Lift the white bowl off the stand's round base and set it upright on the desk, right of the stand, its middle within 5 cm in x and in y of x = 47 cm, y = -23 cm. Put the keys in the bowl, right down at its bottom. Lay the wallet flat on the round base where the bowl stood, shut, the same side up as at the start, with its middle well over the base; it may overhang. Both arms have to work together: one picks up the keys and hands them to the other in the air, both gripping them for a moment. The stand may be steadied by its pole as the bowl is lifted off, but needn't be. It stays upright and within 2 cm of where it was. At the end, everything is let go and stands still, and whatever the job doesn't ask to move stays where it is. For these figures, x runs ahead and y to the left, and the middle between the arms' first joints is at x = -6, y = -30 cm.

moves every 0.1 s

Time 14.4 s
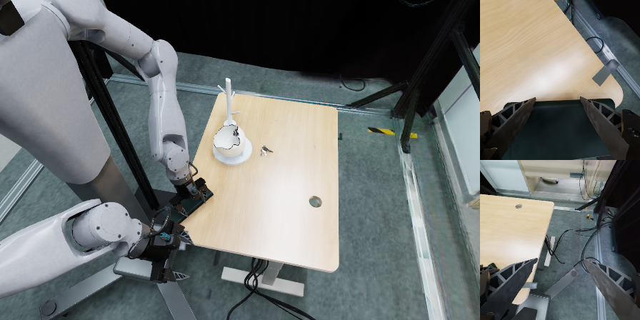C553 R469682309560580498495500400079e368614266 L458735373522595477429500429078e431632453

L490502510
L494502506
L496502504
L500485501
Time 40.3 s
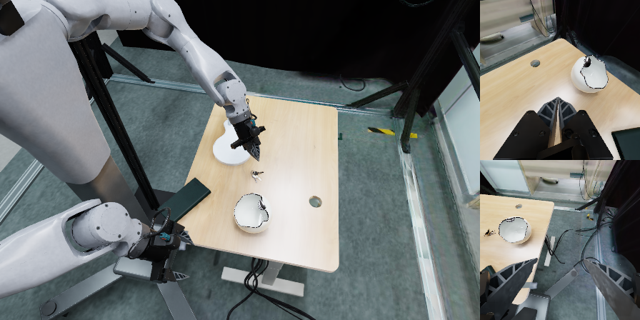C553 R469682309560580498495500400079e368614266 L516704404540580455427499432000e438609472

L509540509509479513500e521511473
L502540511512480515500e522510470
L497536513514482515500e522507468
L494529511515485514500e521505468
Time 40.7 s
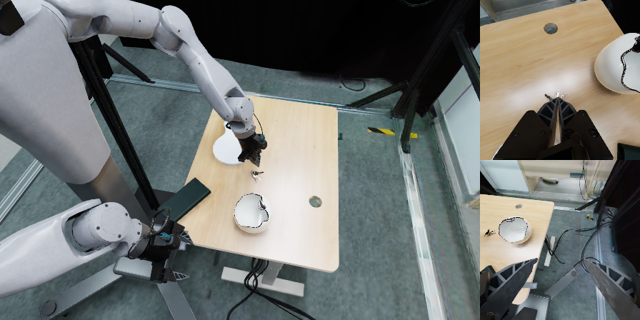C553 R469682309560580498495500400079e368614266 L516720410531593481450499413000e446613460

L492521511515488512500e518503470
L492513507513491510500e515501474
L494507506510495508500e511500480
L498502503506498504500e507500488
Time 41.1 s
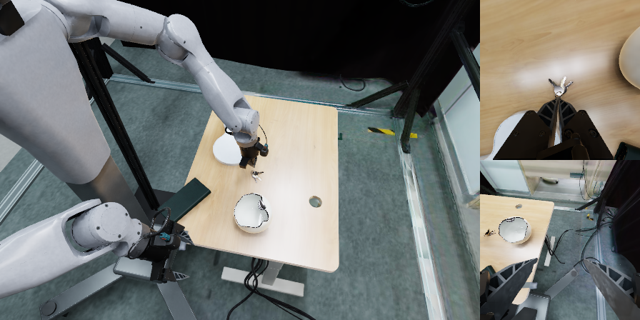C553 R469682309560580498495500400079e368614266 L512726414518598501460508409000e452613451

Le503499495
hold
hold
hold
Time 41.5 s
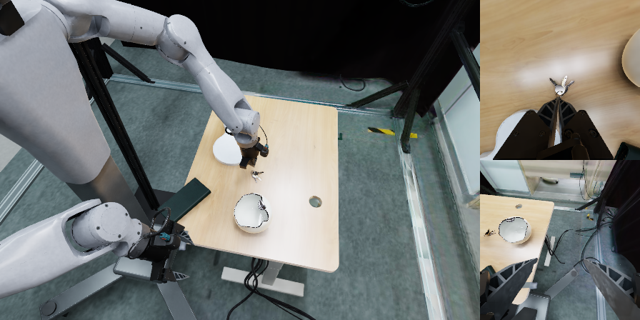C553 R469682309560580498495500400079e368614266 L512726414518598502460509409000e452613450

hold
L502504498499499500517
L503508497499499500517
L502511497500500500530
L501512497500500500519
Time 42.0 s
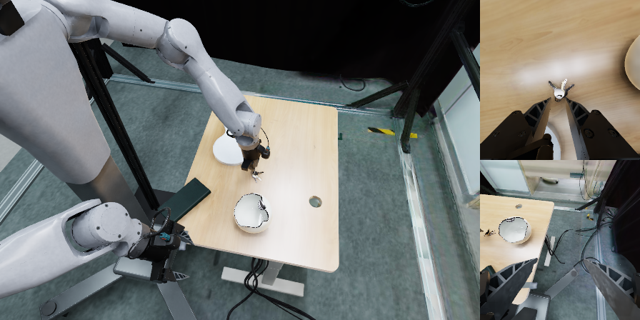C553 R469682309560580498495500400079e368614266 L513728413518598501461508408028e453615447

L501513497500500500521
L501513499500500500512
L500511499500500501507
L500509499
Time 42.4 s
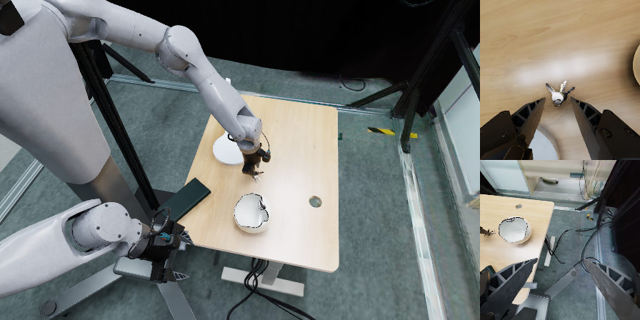C553 R469682309560580498495500400079e368614266 L514733413518598501461508408044e453617442

L500508499
L500507500
L499504500
L499504500
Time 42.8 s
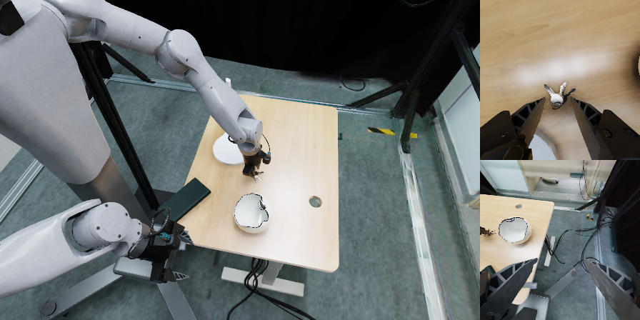C553 R469682309560580498495500400079e368614266 L514735412518598501461508408045e453618439

L499506500
L499507500
L499505500
L499502500
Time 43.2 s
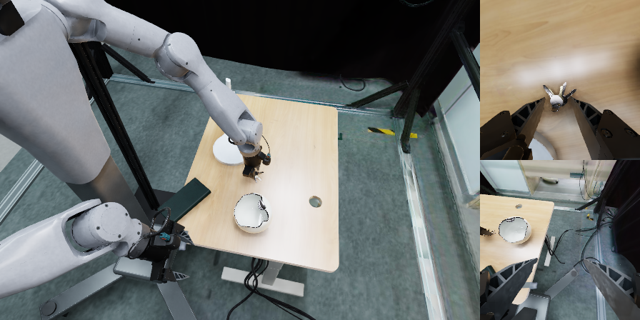C553 R469682309560580498495500400079e368614266 L514736412518598501461508408045e453619438

hold
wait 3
L498501500500504500500
L497501501500506500500
L498501502500504500490
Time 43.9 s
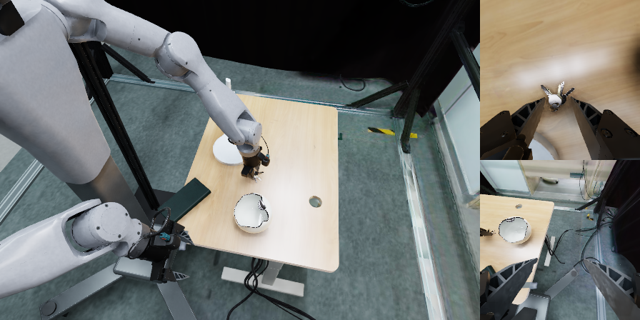C553 R469682309560580498495500400079e368614266 L514737412518598500457508410043e453619438

L499501502500501500490
L500501502501500500474
L500501503501500500479
L499501502500500500470
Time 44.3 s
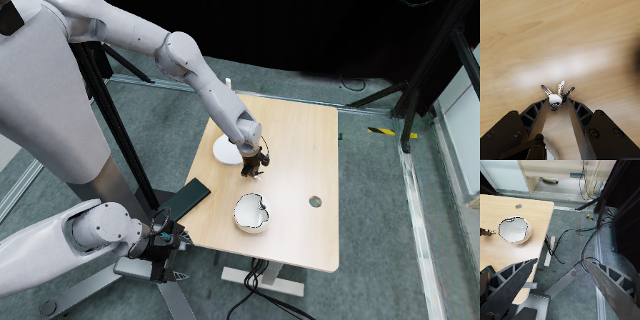C553 R469682309560580498495500400079e368614266 L514737412518598500456508410030e453619438

L499501501500500500470
L499501501500500500471
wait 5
L499499501
L499496501
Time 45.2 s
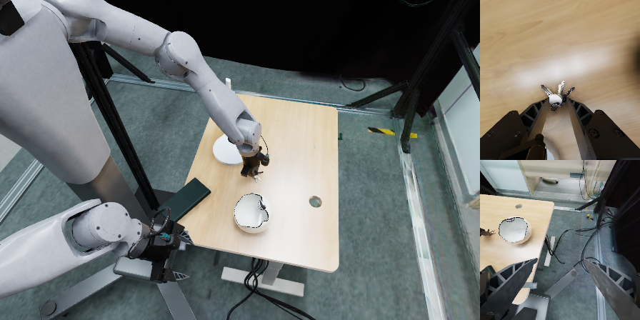C553 R469682309560580498495500400079e368614266 L513737413518598500456508411030e453619439

L500494501
L502493499
L503494498
L503496498
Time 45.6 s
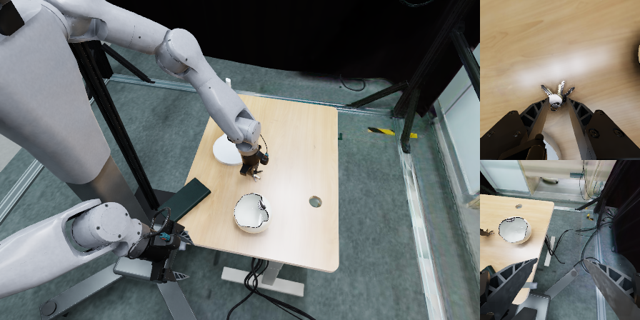C553 R469682309560580498495500400079e368614266 L513735413518598500456508411030e453618441

L503497499
L503497499
L503498499
L502498498
L502498498
L501499499
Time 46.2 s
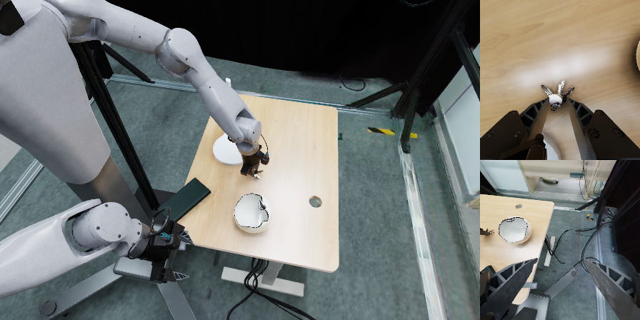C553 R469682309560580498495500400079e368614266 L514735413518598500456508410030e453618441

hold
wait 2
L498490499
L496480497
L495476492497506498490
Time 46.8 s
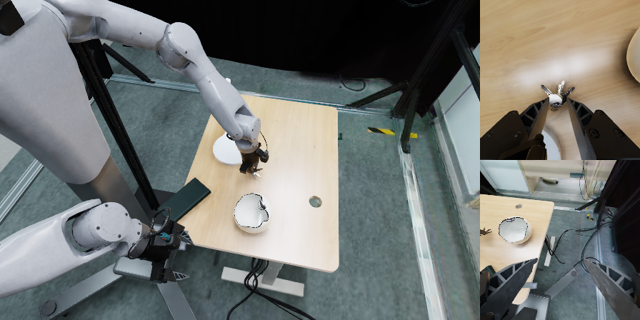C553 R469682309560580498495500400079e368614266 L512730412518598499455508411030e453615446

L494478489494512496490
L491479490492515495490
L490480490492515494490
L490480490492515494490
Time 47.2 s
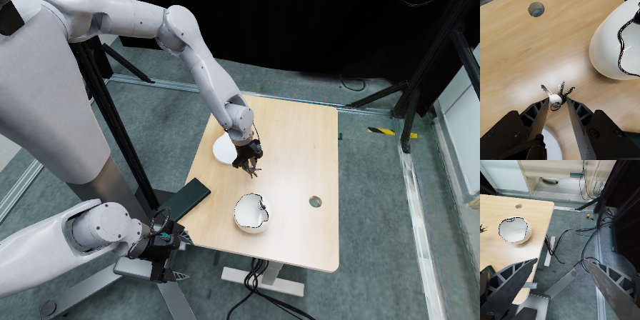C553 R469682309560580498495500400079e368614266 L510721406525596484438503421030e451609457

L489480488492515495490
L490480489492515495490
L490480488492516494490
L490480489492516494490
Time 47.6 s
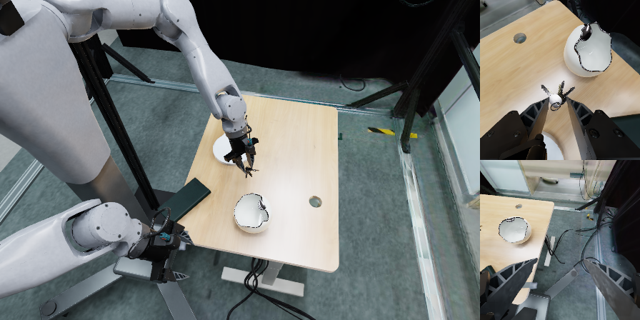C553 R469682309560580498495500400079e368614266 L506713401527590467422500437030e448603465

L489480489492515495490
L490481490492515495490
L490481489492515494490
L490481489492515494490
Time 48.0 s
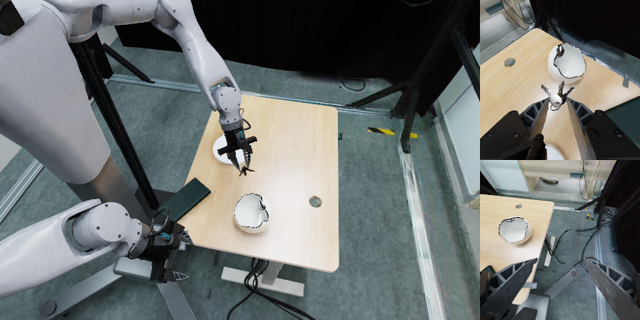C553 R469682309560580498495500400079e368614266 L502705395525583450410500456030e446599470

L489480489492515495490
L490480489492515495490
L491480489492515494490
L490481489492515494490
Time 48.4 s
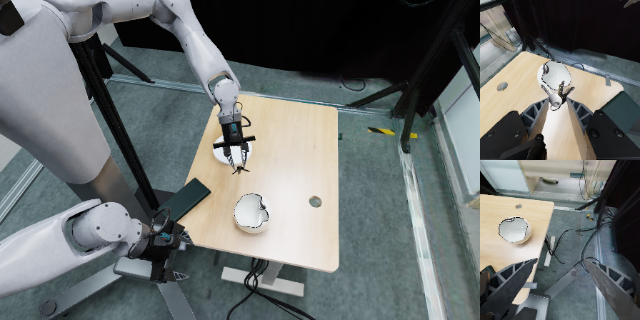C553 R469682309560580498495500400079e368614266 L498696390519574435403504477030e444596472

L490481489492515495490
L494490494496509497490
L499498500
hold
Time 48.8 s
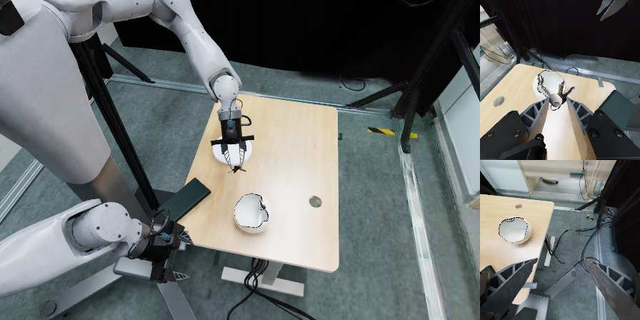C553 R469682309560580498495500400079e368615267 L496692388514570430401507487030e444595473

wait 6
R501505508504500501500e501505503
R506518530516501503500e506517510
R513528560531503506500e513532521
R522527587542504507500e521543532
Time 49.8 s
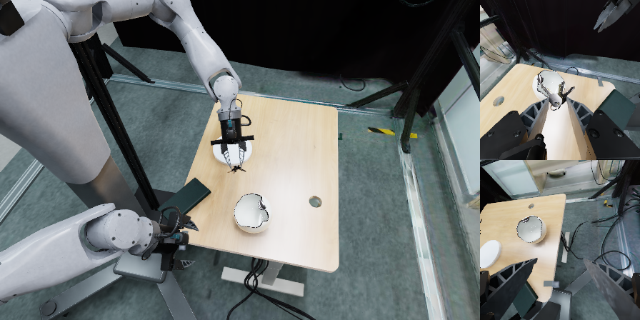C553 R472690326554581522492531405079e371622272 L496692388514570430401507487030e444595473

R532512606549504505500e528546541
R537494612550504503500e533542545
R538479603545503502500e534534545
R533473582536502501500e530525539
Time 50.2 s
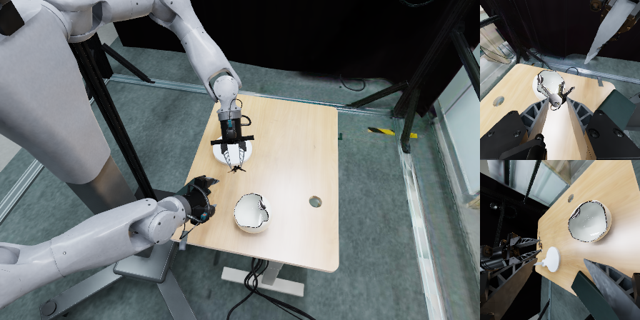C553 R484687367553554566485582444079e382637287 L496692388514570430401507487030e444595473

R523478551523502500500e520514526
R510491521509501500500e508506512
R503498505
hold
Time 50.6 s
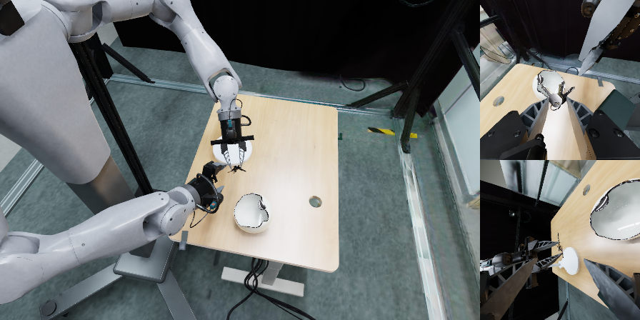C553 R488684376554545572485589456079e386640293 L496692388514570430401507487030e444595473

hold
hold
R504502502500500499483
R506503505500501499483
R507503507500501500472
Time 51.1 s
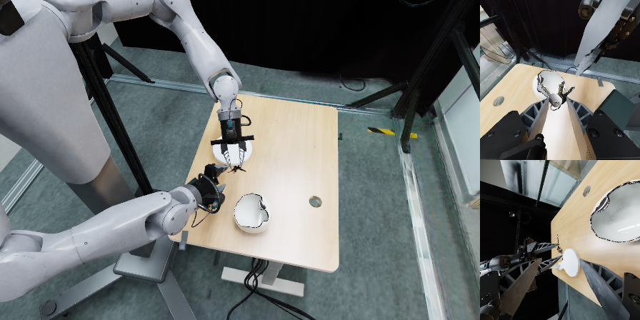C553 R490684377554544571485589456059e387641294 L496692388514570430401507487030e444595473

R507504509500500500481
R507504508500500500472
R507503508500500500481
R507504508500500499487
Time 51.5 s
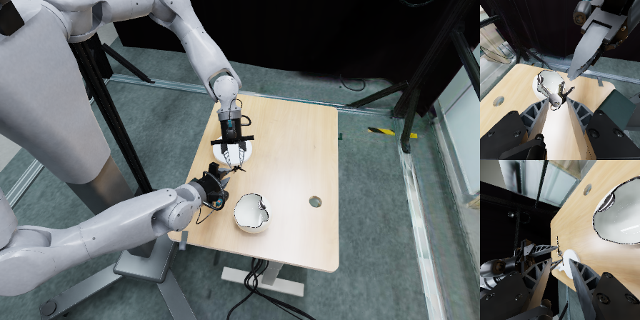C553 R493686380554545571485589456027e390642297 L496692388514570430401507487030e444595473

R507504508
R505504508
R503501505
R502501504
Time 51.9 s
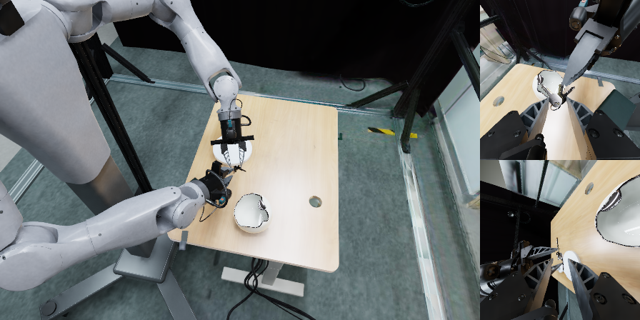C553 R494687382555544571485589456025e392642300 L496692388514570430401507487030e444595473

R503501504
R503502505
R503502505
R503502505
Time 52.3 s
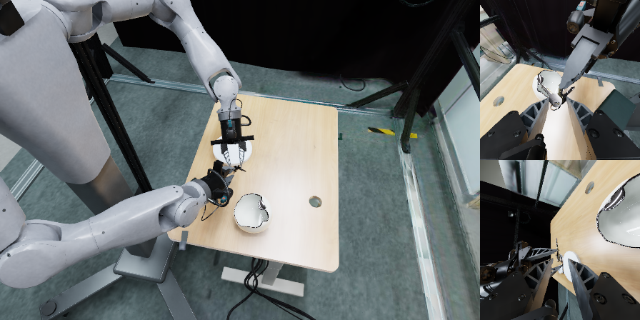C553 R495688383555544571485589456025e393642301 L496692388514570430401507487030e444595473

R503501504
R502500502
hold
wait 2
R500500501500500500492
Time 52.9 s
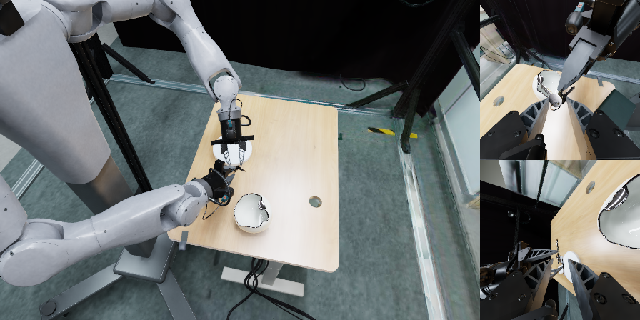C553 R496689384555544571485589456023e394643301 L496692388514570430401507487030e444595473

R500499501500500500492
R500500501500500500488
R500500500500500500492
R500500500500500500493
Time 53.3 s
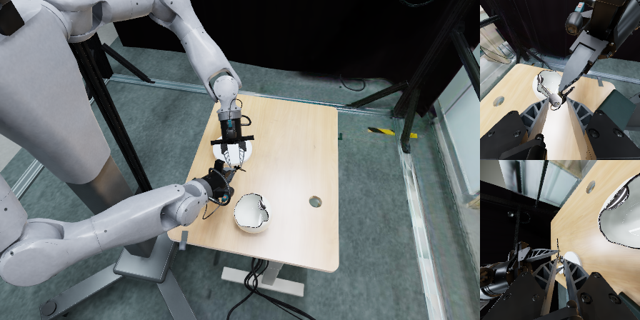C553 R496689384555544571485589456008e394643302 L496692388514570430401507487030e444595473

hold
R500499500500500500493
R500499501500500500495
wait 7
L500500500500500500520
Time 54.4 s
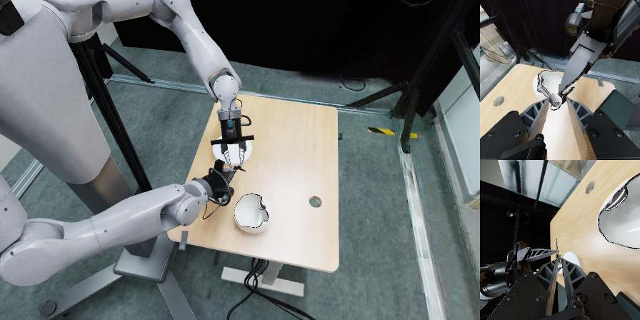C553 R496689384555545571485588456005e394643302 L496692388514570430401507487030e444595473

L500500500500500500520
L500500500500500500516
R500501498
R500501498
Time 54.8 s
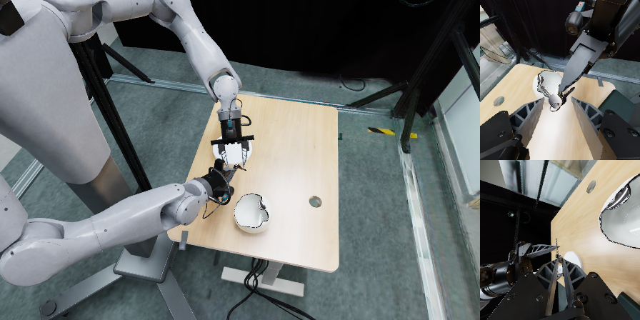C553 R496688385555544571485589456005e394643302 L496692388514570430401507487048e443595474

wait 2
L498486513
L496472525
L501462532
L502459529
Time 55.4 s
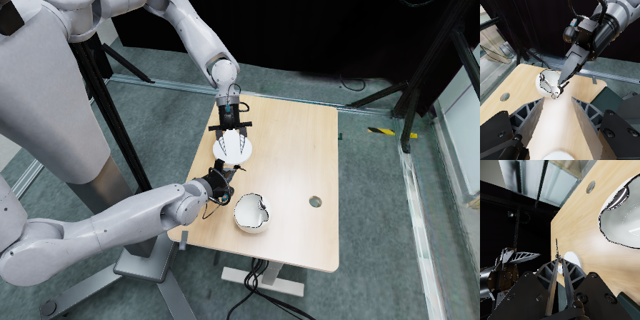C553 R496688384555544571485589456005e394643302 L494682397513570430401506487048e438590480

L504473517
L504489505
L500498500
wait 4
R502501500e502500500
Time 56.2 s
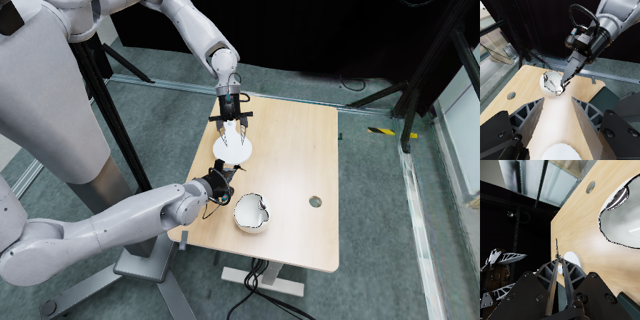C553 R496688384555544571485589456005e394643302 L495677400514570430401507487048e434587483

R508502498499504501496e504499501
R515503496497508501496e507499502
R519504496496512502496e511498503
R522506494495515503496e514497504
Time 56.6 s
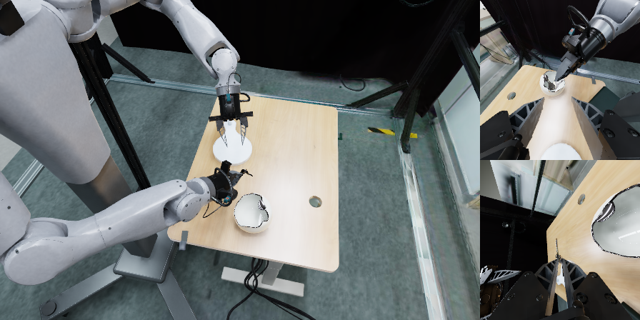C553 R503691381563549560476586455005e397642302 L495677400514570430401507487048e434587483

R523508491494517504496e517496505
R521510487494518506496e518496505
R517511484494519507496e519495505
R512512482494521508496e519494505
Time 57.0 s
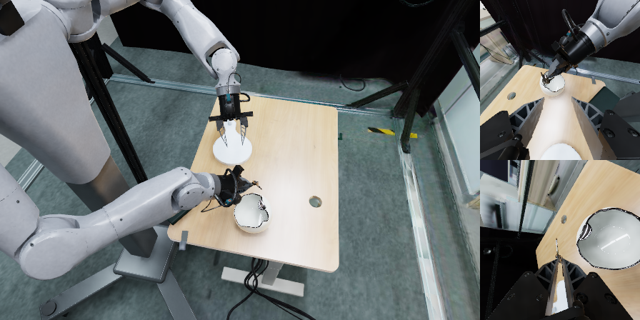C553 R510696373572560535454578458005e404640304 L495677400514570430401507487048e434587483

R506512481494520509496e519494506
R501512482494519509496e518493505
R498511482495518509496e517493505
R494510485496516508496e515494505
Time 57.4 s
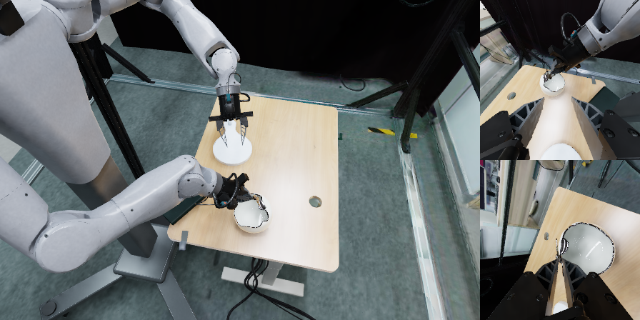C553 R510702364569572510433568469005e410638305 L495677400514570430401507487048e434587483

R493507486496514507496e512494504
R493505491497509505496e509495503
R497502496499505503496e506497502
Re503499501
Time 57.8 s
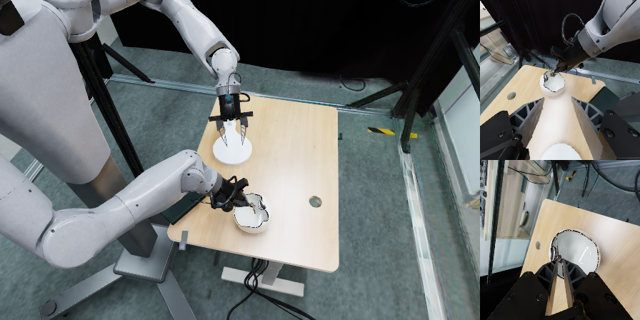C553 R507704360564577499425562476005e413636307 L495677400514570430401507487048e434587483

hold
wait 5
R505514501
R510528501
R510535502
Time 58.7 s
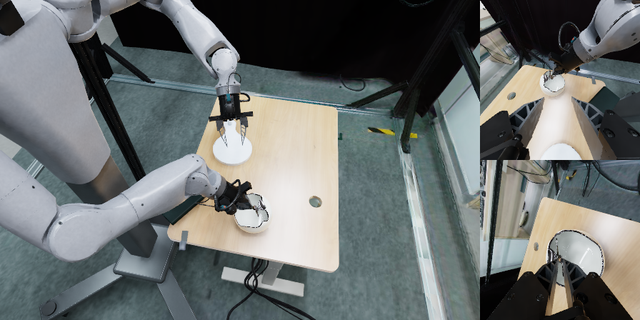C553 R511710360565576499426562475005e414637311 L495677400514570430401507487048e434587483

R509536503
R510536504
R507530504
R504519503
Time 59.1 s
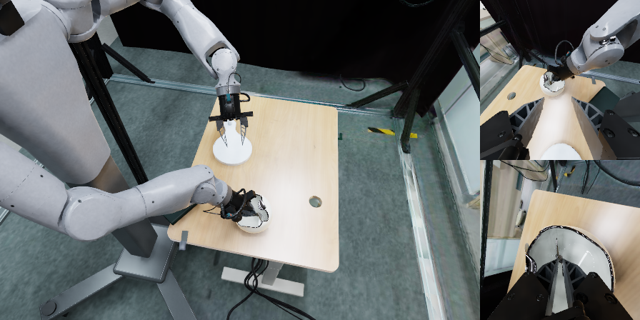C553 R514723361564577499425562475005e416638321 L495677400514570430401507487048e434587483

R503511503
R503505501500500499514
R502501501500500499514
R501500501500500500511
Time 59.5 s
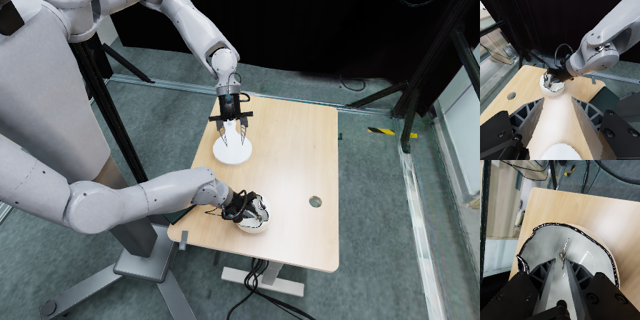C553 R515725361564577498426562475017e417637324 L495677400514570430401507487048e434587483

hold
hold
hold
hold
R490483500
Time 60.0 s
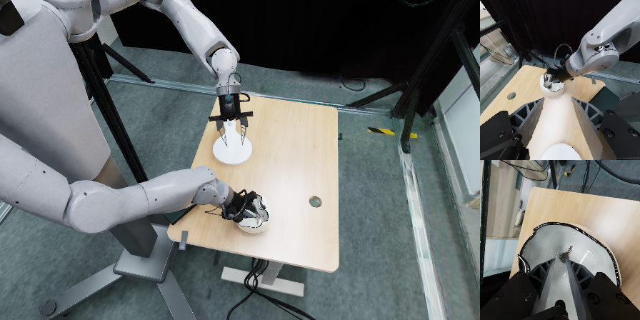C553 R514724362564577498425562475018e416637323 L495677400514570430401507487048e434587483

R481466500
R476460500
R474462498
R474462498
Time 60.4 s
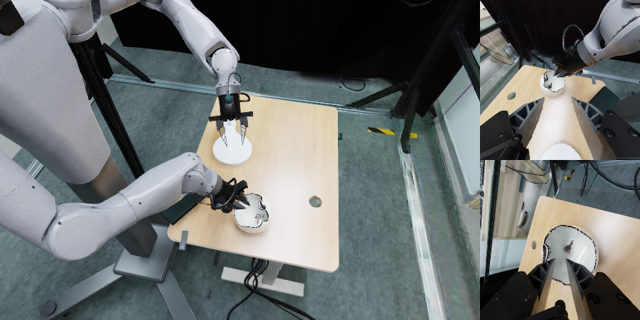C553 R505708362564577498425562476018e412637309 L495677400514570430401507487048e434587483

R474461499
R475460499
R477459500
R487475499e493499489
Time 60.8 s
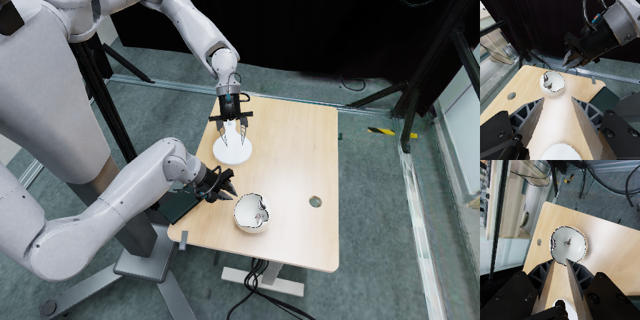C553 R496693362564577498426562475018e411635300 L495677400514570430401507487048e434587483

R496491499e493503498
R497502499
R497502501
R498501500
R498501500
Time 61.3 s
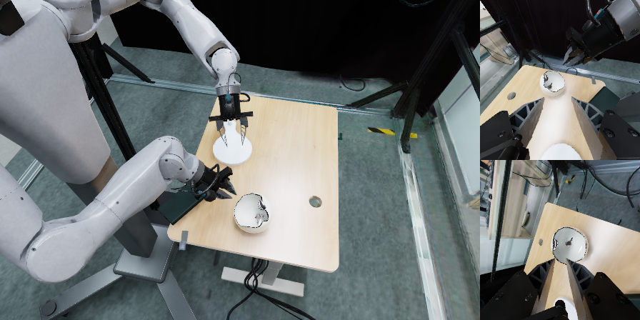C553 R496692362564576499426562475018e409635299 L495677400514570430401507487048e434587483

hold
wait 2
L489509497500502496500
L478519495499505491500
L468526496499506491500
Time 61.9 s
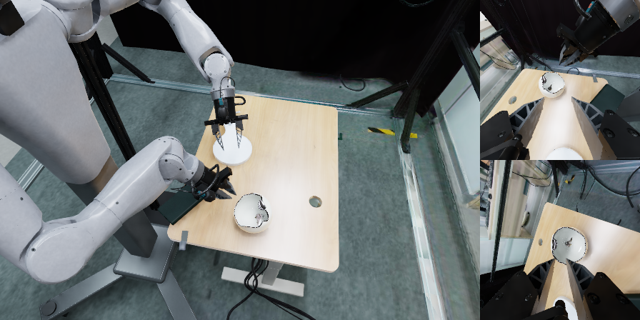C553 R495692362564577499426562475018e409635299 L491681398518568428402517491048e433588483

L467526497500505491500
L467525496500505490500
L468525495499505491500
L468525495499505492500
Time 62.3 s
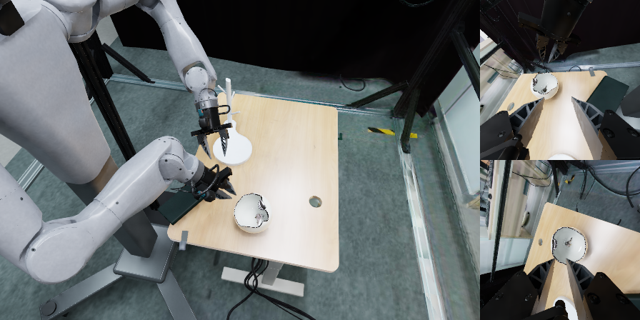C553 R495692362564577499426562475018e409636299 L480690397523564426405532498048e431591484

L467526495500506491500
L467525494500506491500
L467525494499506491500
L467525494499506491500
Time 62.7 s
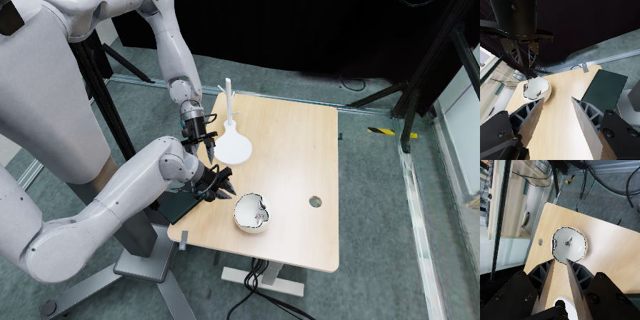C553 R495692362564577499426562475018e409636299 L469699394527559424412547506048e431596483

L467527496500505491500
L467526495500505491500
L466527495500506491500
L467526495500506491500
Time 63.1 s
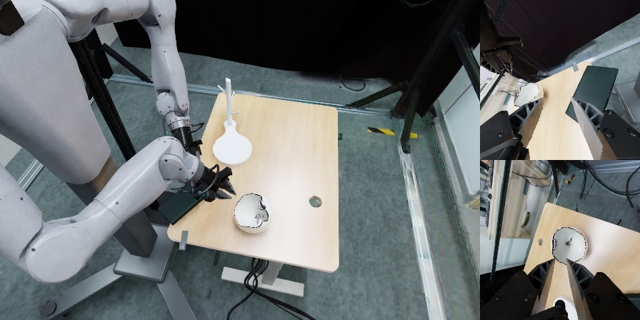C553 R495692362564577499426562475018e409636299 L457708392530554421421561512048e432603479

L468526496500506491500
L467526495500506490500
L468526495500506490500
L466526495500506491495
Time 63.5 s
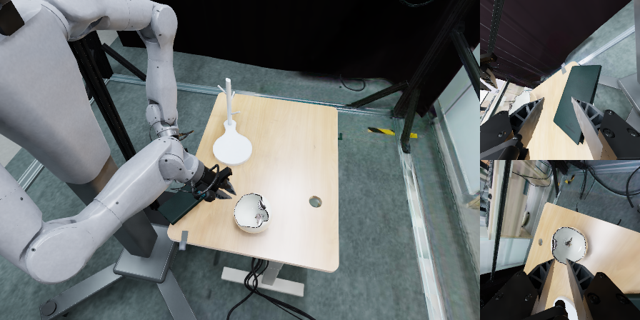C553 R495692362564577499426562475018e409636299 L446717390531548418433572517047e431613474

L468525495500506490495
L468524495500506490500
L472523495500506490500
L477520496499506490500
